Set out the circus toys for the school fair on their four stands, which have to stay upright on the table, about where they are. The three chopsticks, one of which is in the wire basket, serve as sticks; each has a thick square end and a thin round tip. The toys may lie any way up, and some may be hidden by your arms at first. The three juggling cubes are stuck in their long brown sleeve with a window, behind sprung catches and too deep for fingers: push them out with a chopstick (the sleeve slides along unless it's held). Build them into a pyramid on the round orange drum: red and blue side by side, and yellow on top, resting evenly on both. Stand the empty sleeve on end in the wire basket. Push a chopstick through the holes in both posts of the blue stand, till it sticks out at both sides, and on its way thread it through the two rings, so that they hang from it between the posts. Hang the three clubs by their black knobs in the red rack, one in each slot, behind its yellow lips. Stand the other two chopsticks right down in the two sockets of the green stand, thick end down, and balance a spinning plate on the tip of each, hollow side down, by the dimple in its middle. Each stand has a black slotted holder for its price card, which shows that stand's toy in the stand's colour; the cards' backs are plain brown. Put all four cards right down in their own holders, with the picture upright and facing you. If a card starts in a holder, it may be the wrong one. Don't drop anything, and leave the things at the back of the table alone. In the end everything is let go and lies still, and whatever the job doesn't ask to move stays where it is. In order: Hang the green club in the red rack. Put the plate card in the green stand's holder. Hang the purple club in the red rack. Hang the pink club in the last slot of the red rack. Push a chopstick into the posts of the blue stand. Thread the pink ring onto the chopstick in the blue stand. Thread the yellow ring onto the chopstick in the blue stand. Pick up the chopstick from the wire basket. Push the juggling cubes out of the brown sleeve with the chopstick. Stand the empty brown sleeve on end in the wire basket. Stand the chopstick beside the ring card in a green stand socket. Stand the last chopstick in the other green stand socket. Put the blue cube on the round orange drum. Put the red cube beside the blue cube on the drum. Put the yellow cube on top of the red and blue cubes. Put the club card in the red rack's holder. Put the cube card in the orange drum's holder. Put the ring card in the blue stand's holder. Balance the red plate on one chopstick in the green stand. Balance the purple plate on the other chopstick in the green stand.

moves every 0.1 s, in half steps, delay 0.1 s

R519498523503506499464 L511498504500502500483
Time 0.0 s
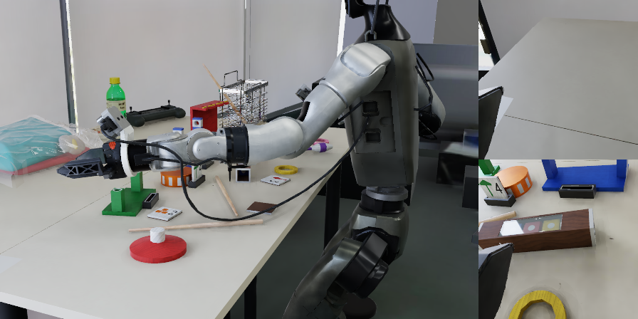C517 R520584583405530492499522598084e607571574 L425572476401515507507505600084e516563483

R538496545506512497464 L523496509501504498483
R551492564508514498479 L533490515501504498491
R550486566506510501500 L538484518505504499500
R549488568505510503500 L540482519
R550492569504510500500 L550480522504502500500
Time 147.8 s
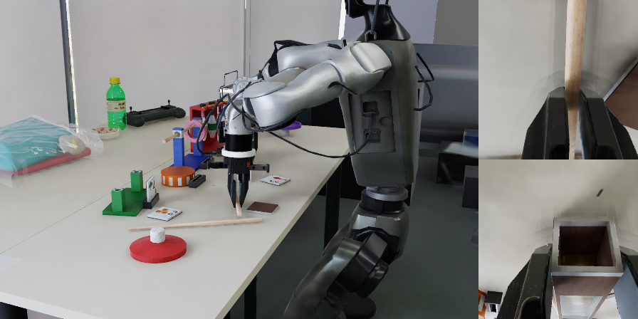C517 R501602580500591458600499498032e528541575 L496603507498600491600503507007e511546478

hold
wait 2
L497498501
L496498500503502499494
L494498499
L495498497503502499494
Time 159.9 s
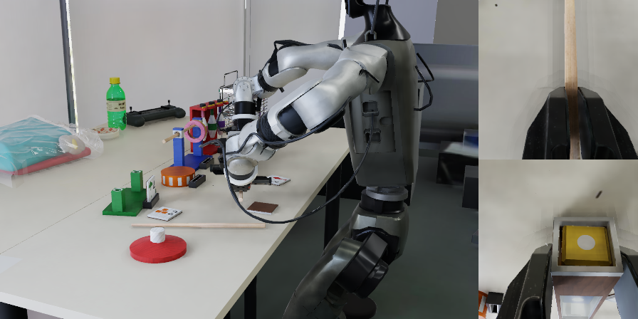C517 R501602580499591458600499497032e527541575 L497599524500565576600500500007e526544462

L510504559500504500494
L509504561
L509502561
L510502559
L511502557
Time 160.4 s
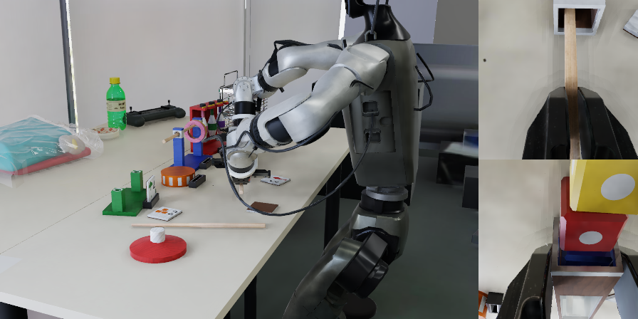C517 R501602580499591458600499497032e527541575 L498600537501565576600499500007e522550466

L508502537
L506502517
L503498483
L503496463
L502492441
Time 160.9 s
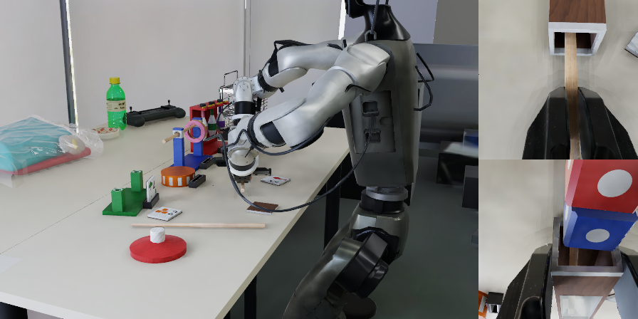C517 R501602580499591458600499497032e527541575 L499601539501567575600498500007e520551468

L500488437505504503494
L499488458505504503494
L499488458507504504494
L500490444505504503494
L499492451
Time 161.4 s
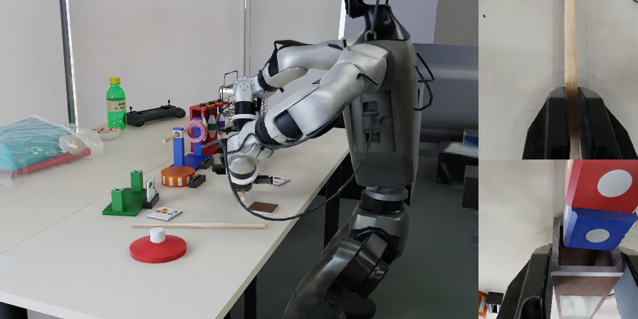C517 R501602580499591458600499497032e527541575 L499601525501567575600498500007e525545462

L497488454505504503494
L498492443
L499494451
L497492457
L498492460
